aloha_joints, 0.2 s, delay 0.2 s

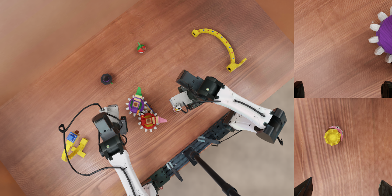R joints 20 78 67 -70 -11 -60, 229 -129 181, 5 23 -97, 99 -17 1, 62. L joints -9 88 72 -52 7 22, 345 175 182, 35 -19 -92, -52 -86 -2, 64. Camera 253 65 1273, 7 -6 -100, -61 -79 0
[-0.157, 1.542, 1.249, -0.902, 0.125, 0.375, 0.70, 0.345, 1.370, 1.171, -1.225, -0.199, -1.042, 0.68]

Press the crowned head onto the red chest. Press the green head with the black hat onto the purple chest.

[-0.221, 2.084, 1.819, -0.983, 0.088, 0.273, 0.70, 0.385, 1.537, 1.098, -1.132, -0.244, -1.658, 0.69]
